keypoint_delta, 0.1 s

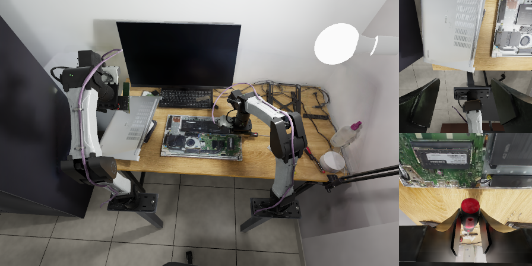R 232 885 527, 1 100 -3, 4 3 100, 29. L -314 638 487, 3 89 45, 100 -1 -5, 87. Camera 945, 1 86 51, 100 -1 0

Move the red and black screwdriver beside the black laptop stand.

R530484522501501535496499478 L500500500
